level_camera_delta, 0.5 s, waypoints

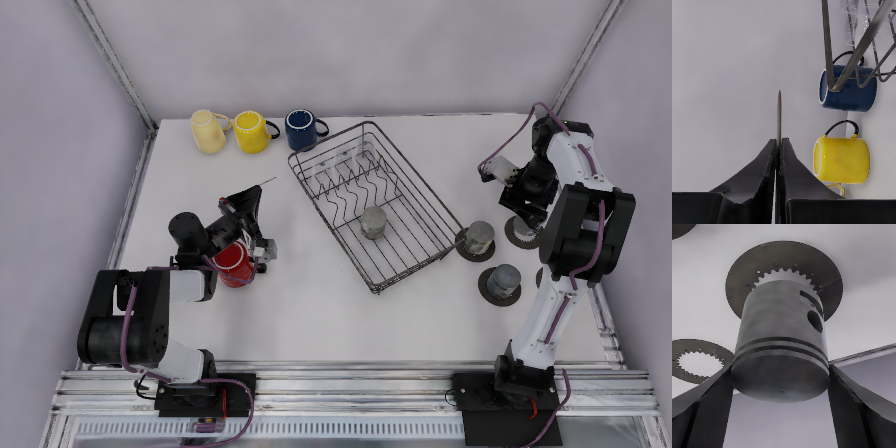R 428 870 529, -1 100 -1, 47 1 88, 58. L -191 768 533, 74 1 67, 8 99 -10, 2. Camera 954, -3 86 51, 100 3 0

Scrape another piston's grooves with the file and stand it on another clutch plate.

R504508497499502500459 L500500500500500500498
